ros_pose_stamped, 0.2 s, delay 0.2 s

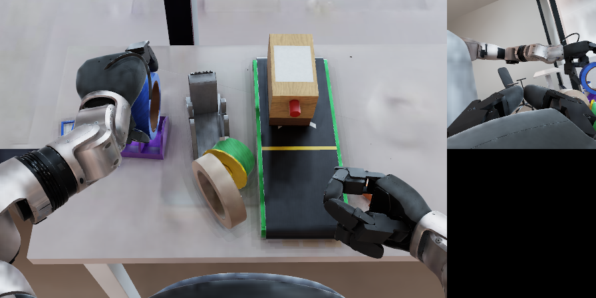R 230 -106 149, -12 96 25, 94 19 -28, 0, tips -9 76 121, -9 84 121, -47 34 57. L 406 123 113, 24 -49 -84, 96 -4 29, 90, tips 35 24 119, 35 129 126, 51 33 44. Camera -14 10 694, 51 1 -86, 3 -100 0
right_pose: {position: {x: 0.2302, y: -0.1061, z: 0.1495}, orientation: {x: -0.469, y: -0.397, z: -0.430, w: 0.662}}
right_gripper: {position: 0.0000}
right_thumb: {thumb_x: -0.0091, thumb_y: 0.0761, thumb_z: 0.1211}
right_index: {index_x: -0.0092, index_y: 0.0840, index_z: 0.1210}
right_middle: {middle_x: -0.0473, middle_y: 0.0344, middle_z: 0.0569}
left_pose: {position: {x: 0.4057, y: 0.1230, z: 0.1126}, orientation: {x: 0.717, y: 0.637, z: -0.077, w: 0.271}}
left_gripper: {position: 0.0901}
left_thumb: {thumb_x: 0.0354, thumb_y: 0.0242, thumb_z: 0.1187}
left_index: {index_x: 0.0354, index_y: 0.1285, index_z: 0.1258}
left_middle: {middle_x: 0.0511, middle_y: 0.0333, middle_z: 0.0445}

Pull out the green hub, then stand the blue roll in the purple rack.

right_pose: {position: {x: 0.2302, y: -0.1061, z: 0.1495}, orientation: {x: -0.469, y: -0.397, z: -0.430, w: 0.661}}
right_thumb: {thumb_x: -0.0092, thumb_y: 0.0754, thumb_z: 0.1214}
right_index: {index_x: -0.0095, index_y: 0.0848, index_z: 0.1213}
left_pose: {position: {x: 0.4078, y: 0.1300, z: 0.1133}, orientation: {x: 0.710, y: 0.646, z: -0.068, w: 0.272}}
left_gripper: {position: 0.0485}
left_thumb: {thumb_x: 0.0353, thumb_y: 0.0245, thumb_z: 0.1187}
left_index: {index_x: 0.0354, index_y: 0.1290, index_z: 0.1257}
